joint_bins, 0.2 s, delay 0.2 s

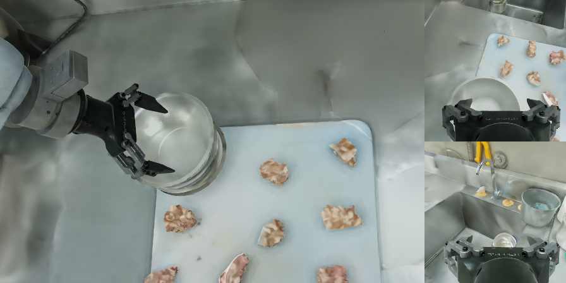R joints -130 35 109 91 39 -22 -75, 309 -591 240, 72 38 -57, 48 -88 2, 102. L joints 87 8 -50 -104 -36 33 77, 387 323 202, 6 -42 -90, -96 -26 5, 102. Camera 153 11 873, 31 33 -89, 10 -95 -31

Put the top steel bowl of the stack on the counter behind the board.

128 128 128 128 128 128 128 255 93 162 172 101 123 113 97 255
